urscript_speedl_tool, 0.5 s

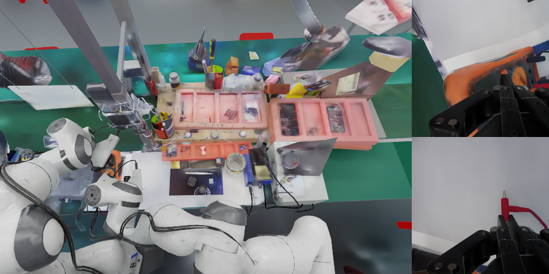R -352 1102 204, 10 97 23, 10 22 -97, 7. L -456 1027 306, 15 98 -11, -33 -5 -94, 0. Camera 1141, -1 92 39, 100 1 0

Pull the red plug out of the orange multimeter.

speedl(in_tool([-0.003, 0.000, 0.013, -0.02, 0.03, 0.01]), a=5) # right
rq_move(254) # right
speedl(in_tool([0.000, 0.000, -0.001, 0.00, 0.00, 0.00]), a=5) # left
rq_move(255) # left
